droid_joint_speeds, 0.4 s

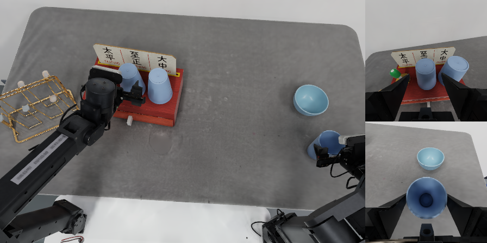R joints -54 83 47 -28 -43 -55, 270 -482 93, 70 14 -70, 19 -98 0, 88. L joints -24 74 54 -8 -14 -5, 389 170 218, 86 -12 -49, -16 -99 -4, 77. Camera -1 -8 876, 38 0 -92, 5 -100 2

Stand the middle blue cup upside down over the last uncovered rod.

[0.00, 0.00, 0.00, 0.00, 0.00, 0.00, 0.00, -0.03, -0.11, -0.02, -0.10, -0.03, -0.02, 0.13]
